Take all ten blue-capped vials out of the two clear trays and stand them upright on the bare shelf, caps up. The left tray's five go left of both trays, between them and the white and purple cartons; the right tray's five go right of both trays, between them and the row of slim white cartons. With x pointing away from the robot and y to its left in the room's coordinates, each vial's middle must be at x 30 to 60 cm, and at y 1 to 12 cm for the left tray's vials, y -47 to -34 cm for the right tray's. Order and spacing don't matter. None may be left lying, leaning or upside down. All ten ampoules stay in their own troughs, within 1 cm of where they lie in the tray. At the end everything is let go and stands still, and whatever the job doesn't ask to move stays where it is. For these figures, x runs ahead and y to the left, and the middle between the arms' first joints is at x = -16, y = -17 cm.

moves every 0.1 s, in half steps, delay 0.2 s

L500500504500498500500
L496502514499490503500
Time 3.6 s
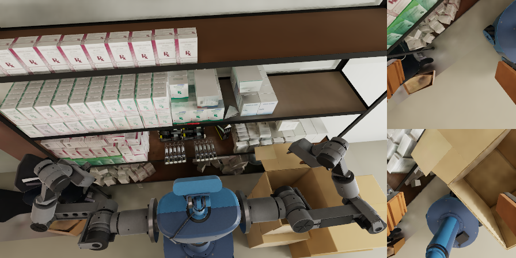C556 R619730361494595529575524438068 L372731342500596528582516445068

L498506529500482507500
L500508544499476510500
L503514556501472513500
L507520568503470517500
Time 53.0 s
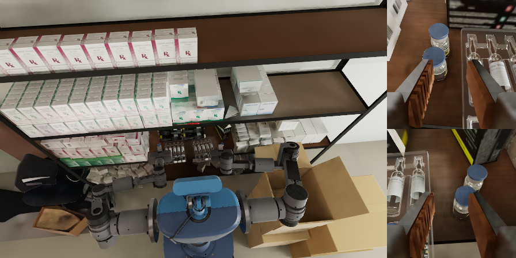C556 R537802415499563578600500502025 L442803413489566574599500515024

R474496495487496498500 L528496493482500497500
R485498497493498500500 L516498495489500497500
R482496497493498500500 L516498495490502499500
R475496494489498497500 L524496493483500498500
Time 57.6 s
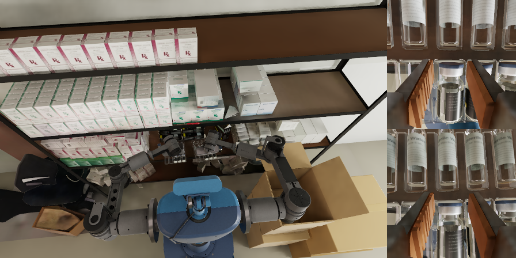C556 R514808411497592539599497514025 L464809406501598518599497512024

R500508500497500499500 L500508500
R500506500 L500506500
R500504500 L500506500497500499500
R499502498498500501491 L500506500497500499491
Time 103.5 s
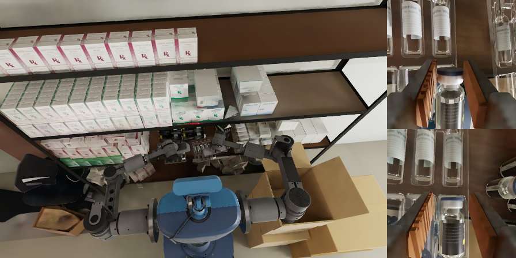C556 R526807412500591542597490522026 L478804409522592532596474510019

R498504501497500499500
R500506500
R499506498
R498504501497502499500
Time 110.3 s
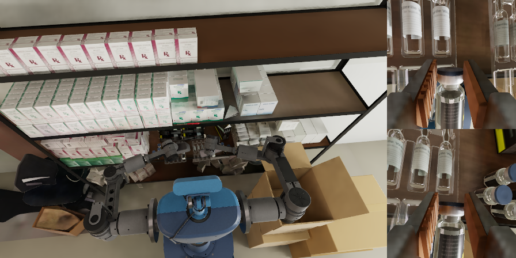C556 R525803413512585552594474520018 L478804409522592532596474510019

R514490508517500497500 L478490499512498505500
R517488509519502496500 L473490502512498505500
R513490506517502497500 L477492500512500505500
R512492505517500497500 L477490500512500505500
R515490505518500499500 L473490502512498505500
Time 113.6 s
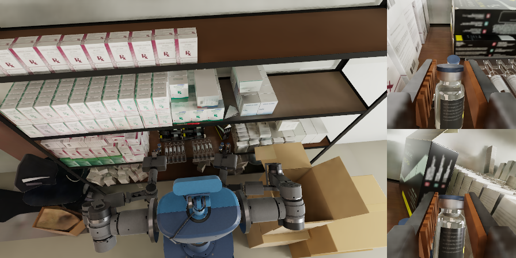C556 R551792415523493597592469476018 L435793407495535594600500505019

R516506495523498500500 L474504492522500506500
R513508495525496504500 L479510491524500505500
R514514492528494504500 L481514490527500503500
R510512494520496502500 L486510492521500504500
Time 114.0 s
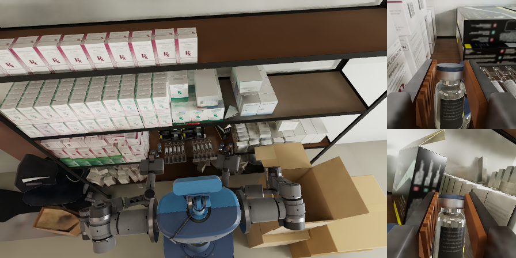C556 R555793415522479595592473473018 L431793406494522597600503506019

R506514494516492507500 L490514494520500502500
R508520493520486511500 L490522494525502499500
R506518494516490507500 L494516494521502500500
R503518498511486507500 L494516497520502498500
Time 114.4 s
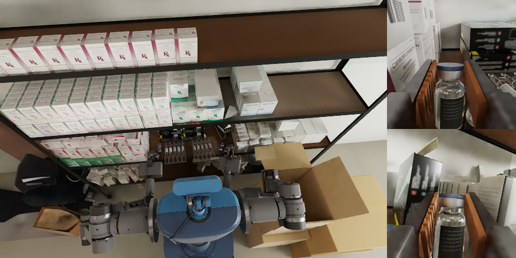C556 R557796414518462591596485475018 L427797404494501600600502506019

R506524499512480512500 L493522500524504498500
R506520499508484509500 L495518499521504500500
R501518502505488504500 L498518501513502499500
R500520504503488505500 L499520503511502498500
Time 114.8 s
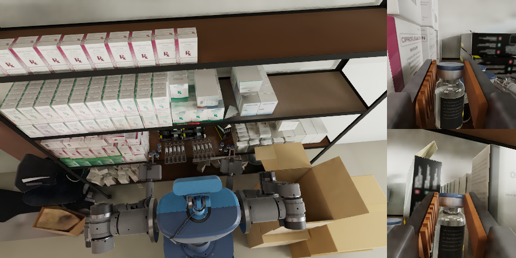C556 R559801413511454588599494485018 L425801404495485599600500505019

R502520503502490503500 L499518503511502498500
R502518503502492503500 L499516503509502499500
R500516504 L500514504
R498514504 L502514503
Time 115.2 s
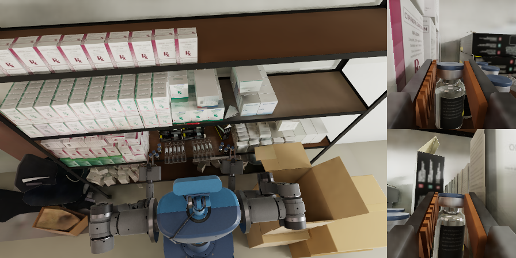C556 R560805414505452588600498494018 L424805404497477597600498503019

R497510502 L501510502
R497506499 L500506500
R499502498500500500514 L500502500500500500514
R500500500500500500509 L500500500500500500508
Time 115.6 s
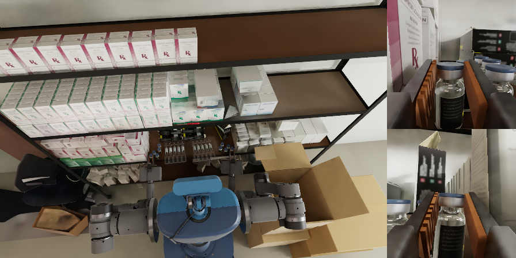C556 R560807415504452587600499495018 L424807405497476597600498503019

hold
hold
hold
hold
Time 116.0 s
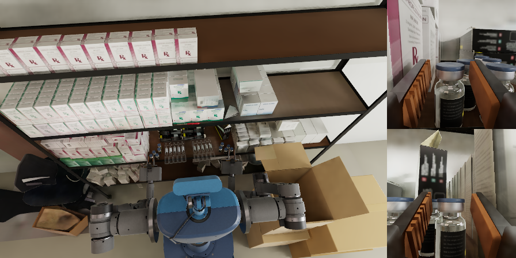C556 R559807415504452588600499495028 L424807405497475597600498503028

hold
R500500496500502500500 L500500493
R498498489 L500498488
R500498488500504500500 L501498490
R501498490 L499498491
R499498491 L499498491
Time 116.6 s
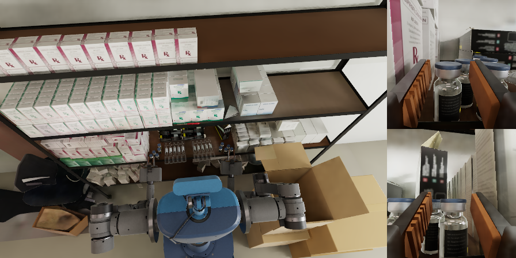C556 R559807413505452588600500494028 L425807403497476597600498502028

R501500490500502500500 L499498491
R500500493 L500498493
R500498496 L500500496
R500492488500506500505 L500492488500500500505
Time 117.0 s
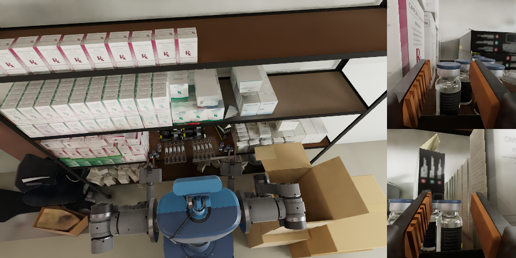C556 R559807411507452588600499492028 L425807401497476597600498502028

R501486481500510500505 L501484481500500500505
R499490487 L499490487
R500496496 L500498496
hold
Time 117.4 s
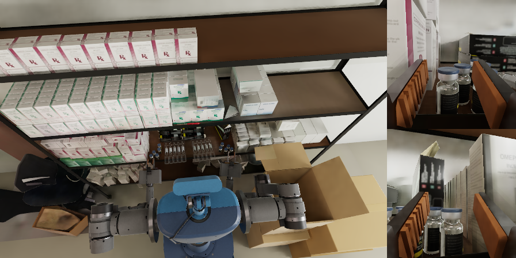C556 R558805409510452587599500489033 L425805399497476597600498502032

hold
hold
R499494503490510506500 L507496496495498499500
R496488505479518512500 L512490493488494500500
R498486508475516512535 L512488493486494499535
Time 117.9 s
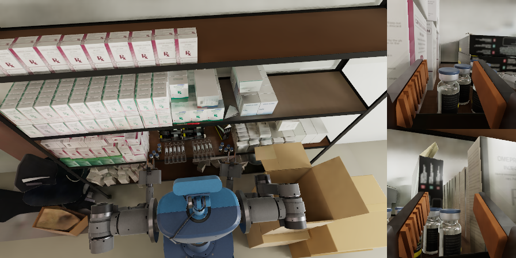C556 R558805408512454588599500486033 L425804398497476597600498503032

R496486509475514512535 L510488494485494497536
R495486507474506511510 L508488498485494497510
R494484506470498508500 L506488499486494499500
R497488499472488504500 L505488497484494500500
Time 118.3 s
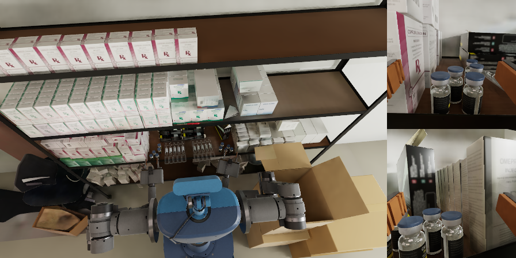C556 R557802409526473593597505475068 L428802397492487599600498508068

R496488493478478501500 L506488499483494498500
R497488490479476500500 L504486500485494497500
R496490489477478500500 L504486500485494497500
R495490487476480498500 L504488500483494498500
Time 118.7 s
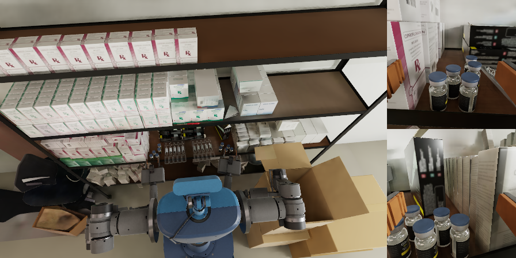C556 R556799409518490598598503483068 L429800396488498599599499512068

R494488485474482499500 L506488499483496498500
R498492492486490499500 L504492500492498498500
R502496499
hold
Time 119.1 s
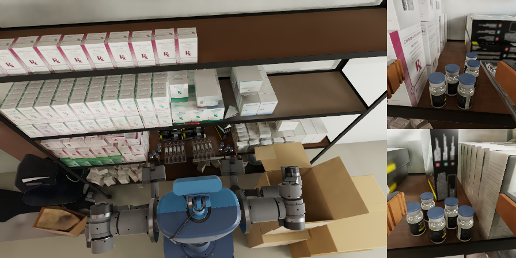C556 R554796406501510600600501499068 L430797396484511598599500516068

hold
hold
hold
hold
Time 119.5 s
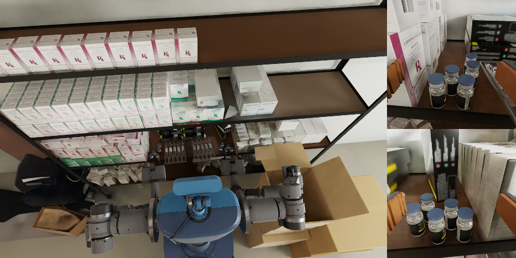C556 R554796406501510599600501499068 L430796396484511598599500516068

hold
hold
hold
hold
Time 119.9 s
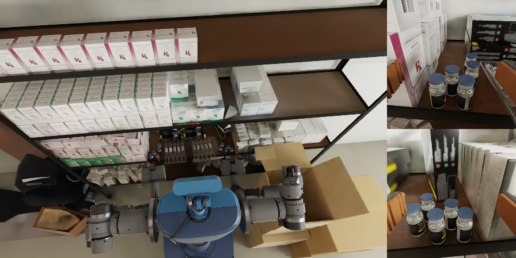C556 R554796406501510599600501499068 L430796396484511598599500516068

hold
hold
hold
hold
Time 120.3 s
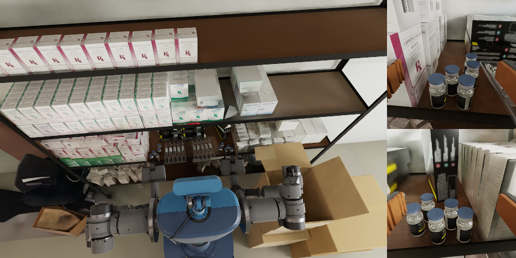C556 R554796406501510599600501499068 L430796396484511598599500516068

done
